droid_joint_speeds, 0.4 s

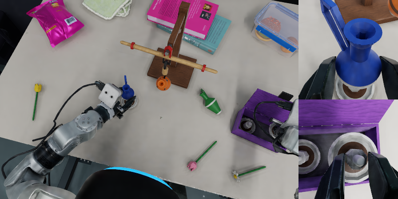R joints -45 -66 10 19 95 75 -42, 326 -337 89, 44 -24 -87, -28 -95 13, 20. L joints -11 48 -14 -27 -49 32 9, 329 124 68, 83 -37 -40, -41 -91 0, 42. Camera 88 -9 693, 36 9 -93, 25 -97 0

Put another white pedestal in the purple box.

[0.24, 0.11, 0.09, -0.06, -0.32, -0.31, 0.27, 0.93, 0.00, 0.00, 0.00, 0.00, 0.00, 0.00, 0.00, 0.67]
